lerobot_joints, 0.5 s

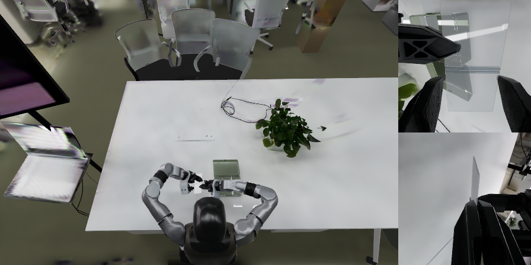R joints -81 -62 82 -20 -20 -15 17, 248 33 147, 17 79 -59, -5 61 79, 1. L joints -107 60 -107 18 21 -60 -8, 278 56 143, 1 -61 -79, 10 79 -61, 50. Camera -89 29 1192, 55 1 -83, 0 -100 -2
{"right_j1.pos": -81.4, "right_j2.pos": -61.6, "right_j3.pos": 82.2, "right_j4.pos": -20.0, "right_j5.pos": -20.1, "right_j6.pos": -14.6, "right_j7.pos": 16.8, "right_grip.pos": 1, "left_j1.pos": -107.0, "left_j2.pos": 60.4, "left_j3.pos": -107.0, "left_j4.pos": 17.9, "left_j5.pos": 20.7, "left_j6.pos": -60.0, "left_j7.pos": -7.8, "left_grip.pos": 61}

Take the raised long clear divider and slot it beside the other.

{"right_j1.pos": -81.3, "right_j2.pos": -61.6, "right_j3.pos": 82.3, "right_j4.pos": -19.8, "right_j5.pos": -20.4, "right_j6.pos": -14.6, "right_j7.pos": 17.0, "right_grip.pos": 0, "left_j1.pos": -107.0, "left_j2.pos": 60.3, "left_j3.pos": -107.0, "left_j4.pos": 18.4, "left_j5.pos": 20.9, "left_j6.pos": -60.5, "left_j7.pos": -7.3, "left_grip.pos": 81}
